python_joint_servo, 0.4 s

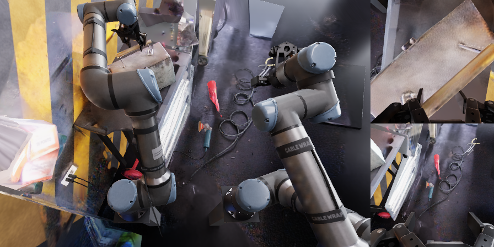R joints -72 -54 -113 -77 82 15, 377 -305 1285, 47 1 -88, 2 -100 0, 88. L joints -79 -127 -49 -95 92 -161, 751 275 1140, -2 2 -100, 13 99 2, 58. Camera -149 22 1900, 50 -2 -87, 0 -100 1
right.servo_j([-1.249, -0.937, -1.970, -1.336, 1.430, 0.264])
right.gripper.move(0.088)
left.servo_j([-1.371, -2.214, -0.853, -1.660, 1.598, -2.813])
left.gripper.move(0.058)

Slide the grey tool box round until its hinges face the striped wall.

left.servo_j([-1.369, -2.196, -0.886, -1.637, 1.590, -2.870])
left.gripper.move(0.013)
